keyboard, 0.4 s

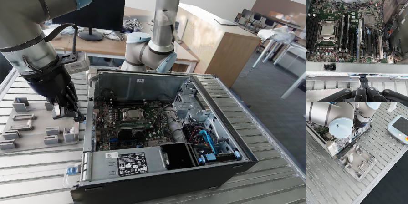R -130 349 295, 33 94 8, 23 0 -97, 0. Camera 505, 14 64 75, 98 -22 0

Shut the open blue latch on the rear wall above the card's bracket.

> d2 f5
